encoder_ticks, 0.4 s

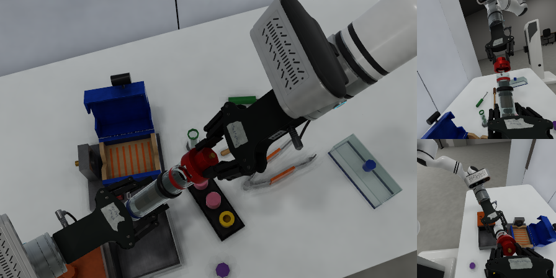R joints 49 81 -116 -90 -82 -66 137, 327 1 244, 1 67 -74, 100 -6 -4, 26. L joints -12 -99 106 50 -128 -72 133, 327 90 155, 30 -92 -25, -94 -25 -23, 34. Camera 170 53 679, 38 -12 -92, -30 -95 0
2604,2969,724,1030,1110,1301,3603,26,1907,918,3249,2621,588,1231,3566,34

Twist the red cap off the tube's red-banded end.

2530,2897,703,930,1073,1281,3618,14,1964,948,3258,2726,619,1293,3539,20
